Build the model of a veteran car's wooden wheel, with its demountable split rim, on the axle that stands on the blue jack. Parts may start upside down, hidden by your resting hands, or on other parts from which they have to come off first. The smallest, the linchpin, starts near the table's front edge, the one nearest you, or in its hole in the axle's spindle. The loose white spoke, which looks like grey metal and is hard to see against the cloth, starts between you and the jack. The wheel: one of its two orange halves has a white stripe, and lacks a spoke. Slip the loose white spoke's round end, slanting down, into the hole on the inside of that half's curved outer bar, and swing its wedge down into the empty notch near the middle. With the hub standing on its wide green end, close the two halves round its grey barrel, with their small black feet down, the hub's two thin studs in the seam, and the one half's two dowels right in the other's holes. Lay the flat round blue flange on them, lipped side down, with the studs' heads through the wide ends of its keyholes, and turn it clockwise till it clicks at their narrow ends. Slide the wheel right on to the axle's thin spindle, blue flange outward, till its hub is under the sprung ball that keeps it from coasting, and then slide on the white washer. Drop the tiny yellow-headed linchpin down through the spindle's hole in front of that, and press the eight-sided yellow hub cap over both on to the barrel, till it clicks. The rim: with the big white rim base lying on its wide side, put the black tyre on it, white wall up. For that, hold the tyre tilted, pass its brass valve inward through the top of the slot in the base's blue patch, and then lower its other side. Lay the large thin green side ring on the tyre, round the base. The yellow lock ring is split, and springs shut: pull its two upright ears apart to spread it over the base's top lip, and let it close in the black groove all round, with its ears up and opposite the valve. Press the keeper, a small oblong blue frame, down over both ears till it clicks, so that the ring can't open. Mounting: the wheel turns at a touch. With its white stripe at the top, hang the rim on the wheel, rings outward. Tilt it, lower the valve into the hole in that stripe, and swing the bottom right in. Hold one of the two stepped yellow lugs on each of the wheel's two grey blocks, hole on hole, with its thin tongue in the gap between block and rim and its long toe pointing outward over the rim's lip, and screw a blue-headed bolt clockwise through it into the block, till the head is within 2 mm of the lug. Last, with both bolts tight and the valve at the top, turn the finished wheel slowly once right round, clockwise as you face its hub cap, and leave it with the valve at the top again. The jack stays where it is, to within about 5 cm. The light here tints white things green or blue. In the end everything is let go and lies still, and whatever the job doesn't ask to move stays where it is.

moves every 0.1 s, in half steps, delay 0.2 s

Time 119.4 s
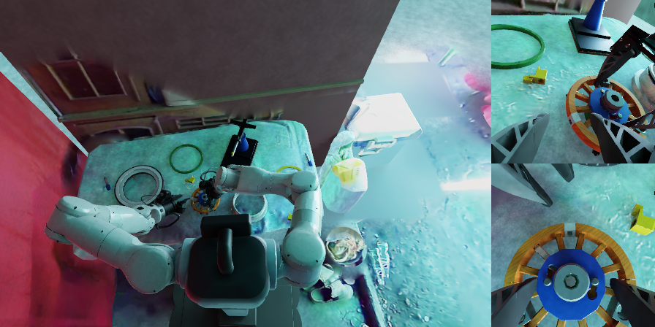C560 R454821389451587503505499600078e553735362 L431812387550559563586475455044e376702321

R523456500
R528446500
R530440499
R517462500
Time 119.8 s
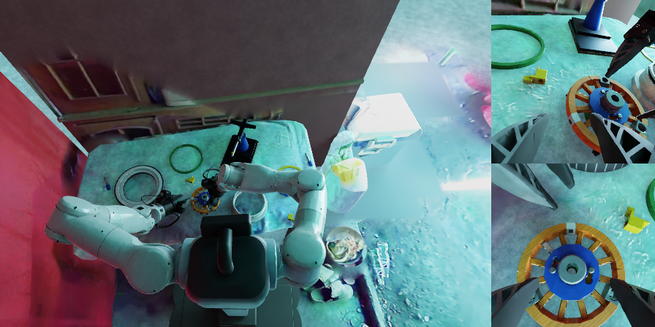C560 R458814389451587503505499600078e558732362 L431812387550559563586475455044e376702321

R503486501
hold
hold
hold
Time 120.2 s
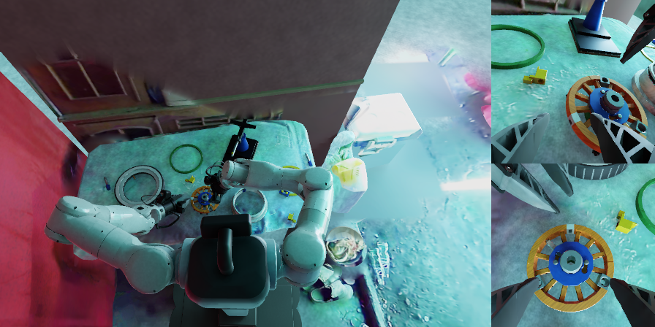C560 R461808389451587503505499600078e563729361 L431812387550559563586475455044e376702321

R503462501503516501496
R504424505506532504500
R498408507510534509493
R501416508508534510495
R506426511507534508493e518514487
R508432516509536507495e512506491
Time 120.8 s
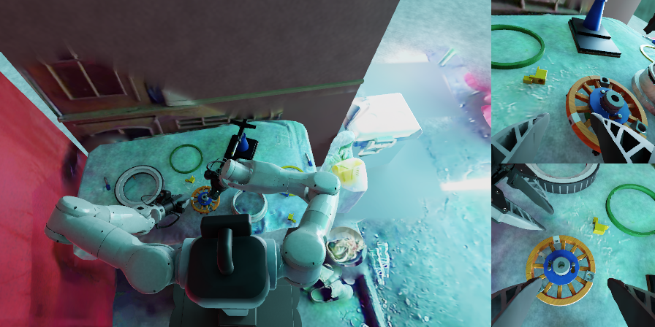C560 R462794391451585519527494596071e568731358 L431812387550559563586475455044e376702321

R512438521511534507493
R512444521509534507495
R516452524507536508493
R514456527508534510495e502472510
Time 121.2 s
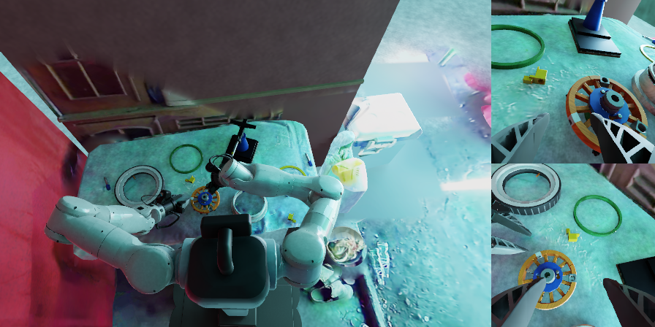C560 R465782394454582535549491587063e570734356 L431812387550559563586475455044e376702321

R517464528509534507493e501466515
R524468534512536504495
R519478527508536505493
R519482527507536506495
